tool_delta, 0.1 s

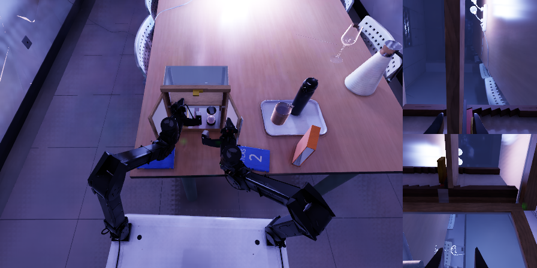R 92 727 480, 5 -1 100, 1 -100 -1, 23. L -97 745 598, 20 0 98, 0 100 0, 23. Camera 962, -2 86 51, 100 2 0

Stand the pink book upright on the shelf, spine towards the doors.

R503509480504503508501 L500502482500500500503
